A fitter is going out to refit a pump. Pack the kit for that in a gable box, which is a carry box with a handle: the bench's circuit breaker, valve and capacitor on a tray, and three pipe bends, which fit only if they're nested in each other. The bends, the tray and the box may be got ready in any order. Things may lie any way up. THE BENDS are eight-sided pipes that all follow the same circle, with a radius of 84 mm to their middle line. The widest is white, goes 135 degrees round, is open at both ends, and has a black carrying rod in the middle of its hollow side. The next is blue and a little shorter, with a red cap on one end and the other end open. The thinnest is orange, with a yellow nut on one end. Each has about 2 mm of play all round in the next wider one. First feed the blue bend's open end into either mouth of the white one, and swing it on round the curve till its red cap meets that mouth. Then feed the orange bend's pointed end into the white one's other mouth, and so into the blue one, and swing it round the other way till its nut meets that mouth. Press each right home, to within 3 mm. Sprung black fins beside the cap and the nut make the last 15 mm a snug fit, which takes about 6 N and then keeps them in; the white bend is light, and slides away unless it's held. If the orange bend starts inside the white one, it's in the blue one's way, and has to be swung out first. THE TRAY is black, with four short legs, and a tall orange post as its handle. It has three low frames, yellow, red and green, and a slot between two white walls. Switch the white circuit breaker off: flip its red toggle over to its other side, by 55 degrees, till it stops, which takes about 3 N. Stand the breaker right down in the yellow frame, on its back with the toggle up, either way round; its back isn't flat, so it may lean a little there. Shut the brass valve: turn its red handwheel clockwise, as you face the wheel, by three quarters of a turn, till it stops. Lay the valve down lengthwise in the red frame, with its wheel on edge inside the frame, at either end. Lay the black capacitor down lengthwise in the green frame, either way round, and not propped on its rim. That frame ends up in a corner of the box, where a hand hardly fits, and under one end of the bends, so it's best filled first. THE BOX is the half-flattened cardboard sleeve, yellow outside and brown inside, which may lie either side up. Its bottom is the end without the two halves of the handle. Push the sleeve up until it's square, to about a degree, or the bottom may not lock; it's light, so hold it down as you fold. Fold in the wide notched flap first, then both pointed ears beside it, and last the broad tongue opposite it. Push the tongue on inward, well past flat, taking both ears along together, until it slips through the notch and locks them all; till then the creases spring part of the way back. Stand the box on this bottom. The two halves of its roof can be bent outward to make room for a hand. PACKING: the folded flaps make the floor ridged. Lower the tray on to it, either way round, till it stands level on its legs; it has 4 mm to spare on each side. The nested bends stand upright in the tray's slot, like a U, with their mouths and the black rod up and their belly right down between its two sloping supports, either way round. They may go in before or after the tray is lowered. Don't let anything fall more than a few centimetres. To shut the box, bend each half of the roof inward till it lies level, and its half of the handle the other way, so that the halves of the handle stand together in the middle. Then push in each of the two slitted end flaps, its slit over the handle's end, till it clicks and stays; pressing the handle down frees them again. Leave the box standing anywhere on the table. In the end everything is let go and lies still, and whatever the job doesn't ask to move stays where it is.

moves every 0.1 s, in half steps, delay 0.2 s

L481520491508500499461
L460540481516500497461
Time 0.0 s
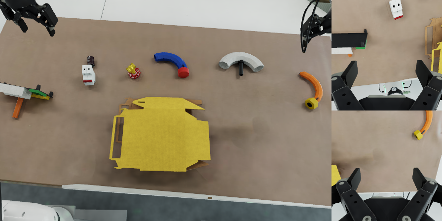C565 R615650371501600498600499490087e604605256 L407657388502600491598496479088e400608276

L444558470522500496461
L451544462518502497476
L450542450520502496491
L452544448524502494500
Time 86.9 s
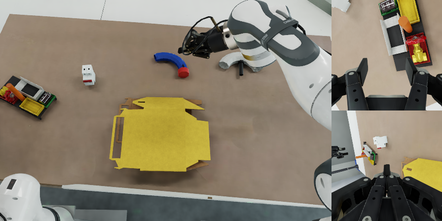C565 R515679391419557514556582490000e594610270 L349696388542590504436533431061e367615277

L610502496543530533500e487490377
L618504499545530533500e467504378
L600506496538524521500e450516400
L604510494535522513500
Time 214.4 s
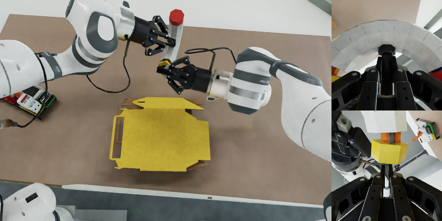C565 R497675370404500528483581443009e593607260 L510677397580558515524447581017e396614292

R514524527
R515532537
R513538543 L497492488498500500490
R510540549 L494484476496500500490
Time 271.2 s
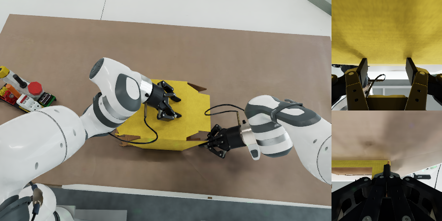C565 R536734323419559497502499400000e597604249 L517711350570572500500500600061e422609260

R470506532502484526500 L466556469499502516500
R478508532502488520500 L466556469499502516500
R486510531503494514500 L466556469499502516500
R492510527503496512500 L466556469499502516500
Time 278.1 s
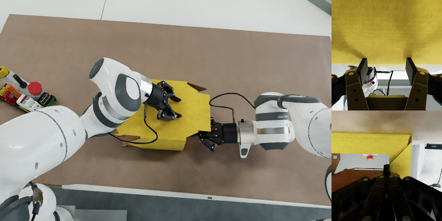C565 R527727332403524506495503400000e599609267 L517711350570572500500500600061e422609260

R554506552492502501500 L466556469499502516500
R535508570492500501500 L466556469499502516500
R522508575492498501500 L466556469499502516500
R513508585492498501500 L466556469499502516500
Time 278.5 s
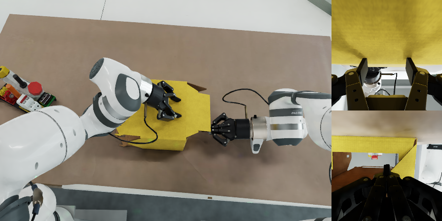C565 R539727338403523508493503400000e602610270 L517711350570572500500500600061e422609260

R511510591492498501500 L466556469499502516500
R509510588492498501500 L466556469499502516500
R509510590492498499500 L466556469499502516500
R509510594492498499500 L466556469499502516500
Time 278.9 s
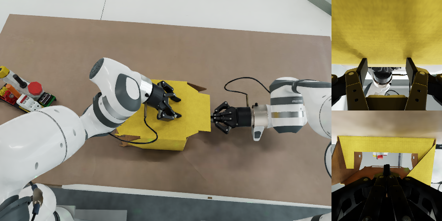C565 R541727350403523507493503400000e604613277 L517711350570572500500500600061e422609260

R509510590492498499500 L466556469499502516500
R509510592492498501500 L466556469499502516500
R509510594494498500500 L466556469499502516500
R509512590494498500500 L466556469499502516500
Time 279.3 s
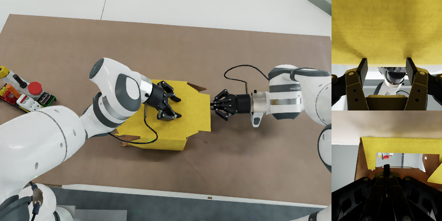C565 R542727364403523507493503400000e605618285 L517711350570572500500500600061e422609260

R495510589492498499500 L466556469499502516500
R481508590492498499500 L466556469499502516500
R479506564492498499500 L466556469499502516500
R453506536494496498500 L466556469499502516500
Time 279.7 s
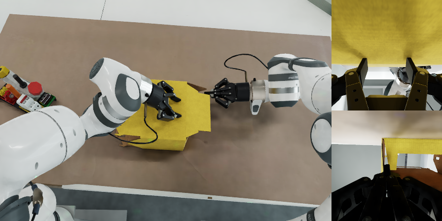C565 R543727377403523508493503400000e606623292 L517711350570572500500500600061e422609260

R433504509494498498500 L466556469499502516500
R442504498494498496500 L466556469499502516500
R460504501494502496500 L466556469499502516500
R481502487494504496500 L466556469499502516500
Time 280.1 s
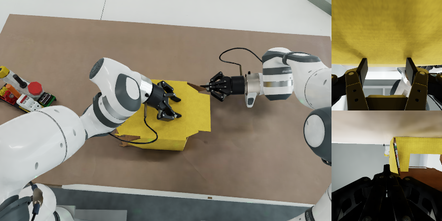C565 R538727383403522505495503400000e605627296 L517711350570572500500500600061e422609260

R494500470494506496500 L466556469499502516500
R487500455494508496500 L466556469499502516500
R477498440494508496500 L466556469499502516500
R461494439496508496500 L466556469499502516500
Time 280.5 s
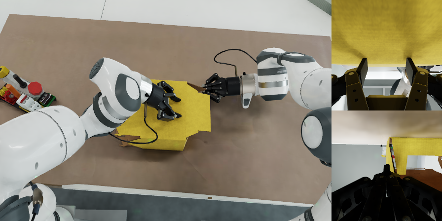C565 R535728380403522503497502400000e604626296 L517711350570572500500500600061e422609260

R447492442498506496500 L466556469499502516500
R437492457500506496500 L466556469499502516500
R429494469500506496500 L466556469499502516500
R448494480500506494500 L466556469499502516500
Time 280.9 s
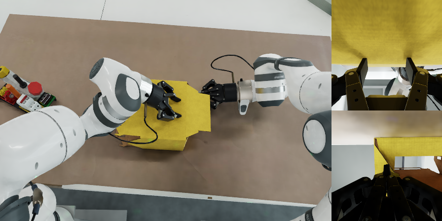C565 R530728373402521503497500400000e603624293 L517711350570572500500500600061e422609260

R469496486502506494500 L466556469499502516500
R513494481500508496500 L466556469499502516500
R548494474500508496500 L466556469499502516500
R564492471500508498500 L466556469499502516500
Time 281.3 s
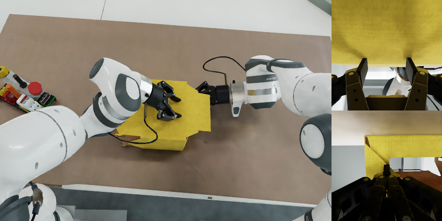C565 R524728371403522503497500400000e600623292 L517711350570572500500500600061e422609260

R581486464500506498500 L466556469499502516500
R591484455 L466556469499502516500
R583484454500502494500 L466556469499502516500
R576474444499500490500 L466556469499502516500
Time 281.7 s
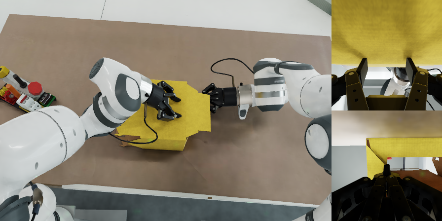C565 R532729370403522505495500400000e602621290 L517711350570572500500500600061e422609260

R571466436501500484500 L466556469499502516500
R559462435501500484500 L466556469499502516500
R556444425498502476500 L466556469499502516500
R558434417496502470500 L466556469499502516500
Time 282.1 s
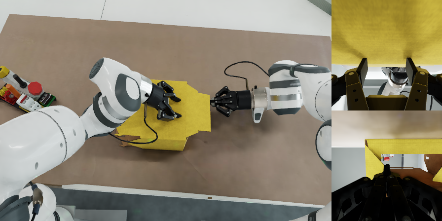C565 R545727365403526505495501400000e605618284 L517711350570572500500500600061e422609260

R536418419495504462500 L466556469499502516500
R514406425495506458500 L466556469499502516500
R485414437495506458500 L466556469499502516500
R462428447497506460500 L466556469499502516500
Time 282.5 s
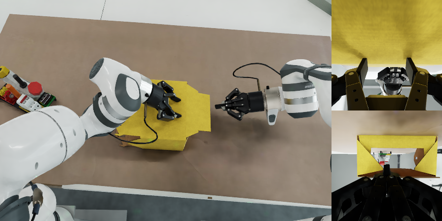C565 R552721358406535503497501400000e605611273 L517711350570572500500500600061e422609260

R459460461498506468500 L466556469499502516500
R468484470496506478500 L466556469499502516500
R480502479497506484500 L466556469499502516500
R487510487495506488500 L466556469499502516500
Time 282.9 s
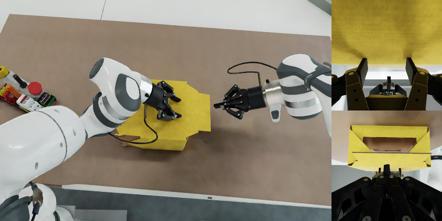C565 R547708351415552504497502400000e600605251 L517711350570572500500500600061e422609260

R487510491495506488500 L466556469499502516500
R487506491495506490500 L466556469499502516500
R489502493495506492500 L466556469499502516500
R493500492497506492500 L466556469499502516500
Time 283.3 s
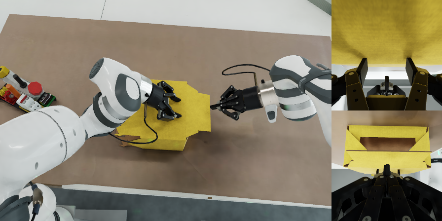C565 R545708350417555504497501400000e599604249 L517711350570572500500500600061e422609260

R498500494498506494500 L466556469499502516500
R500498494498506494500 L466556469499502516500
R500498494498506494500 L466556469499502516500
R500498494498506494500 L466556469499502516500
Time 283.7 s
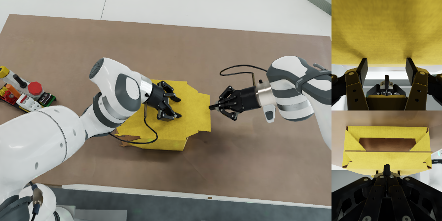C565 R544708350417556504497501400000e599604249 L517711350570572500500500600061e422609260

R499498492498506494500 L466556469499502516500
R499498492498506494500 L466556469499502516500
R499498492498506494500 L466556469499502516500
R499498492498506494500 L466556469499502516500
R499498492498504494500 L466556469499502516500
R499496490498504496500 L466556469499502516500
R501496490 L466556469499502516500
R503496492 L466556469499502516500
R504498494 L466556469499502516500
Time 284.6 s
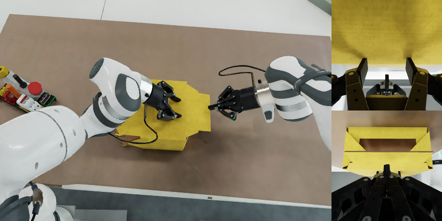C565 R543709350418558504496501400000e599604248 L517711350570572500500500600061e422609260

R504498494 L466556469499502516500
R504498494 L466556469499502516500
R504498494 L466556469499502516500
R504498494 L466556469499502516500
R504496494 L466556469499502516500
R504496494 L466556469499502516500
R502496496 L466556469499502516500
R502498498 L466556469499502516500
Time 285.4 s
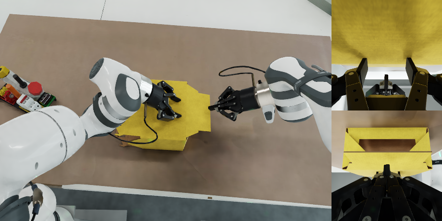C565 R543709350419558504495500400000e599604247 L517711350570572500500500600061e422609260

L466556469499502516500
L466556469499502516500
L466556469499502516500
R494514498 L466556469499502516500
R484528499 L466556469499502516500
R480544500500500502500 L466556469499502516500
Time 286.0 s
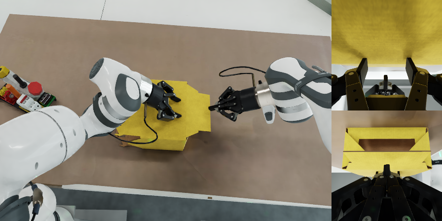C565 R543709350419558505495500400000e599604247 L517711350570572500500500600061e422609260

R478556504501500508500 L466556469499502516500
R475562510501500514500 L466556469499502516500
R471566516504500520500 L466556469499502516500
R463566519504500524500 L466556469499502516500
